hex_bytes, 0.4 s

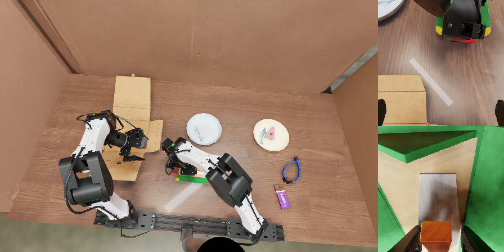R 43 910 220, 32 95 -2, 12 -2 99, 33. L -179 790 275, 68 73 -6, -9 0 -100, 91. Camera 932, 2 90 44, 100 -2 0

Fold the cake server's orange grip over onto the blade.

7EB7F87E9802BA07EB95380080080080080080005D
